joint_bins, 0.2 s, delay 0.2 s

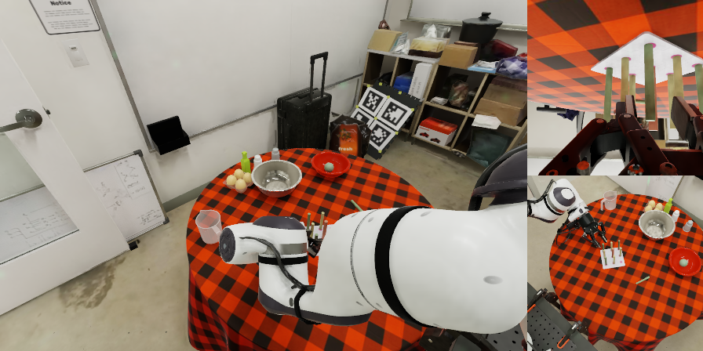R joints 61 72 -43 -88 -1 115 125, 568 91 77, -7 -79 -61, 100 -8 -1, 40. Camera 304 512 709, 59 -52 -62, -69 -73 -4

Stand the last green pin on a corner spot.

125 105 126 102 126 152 99 115
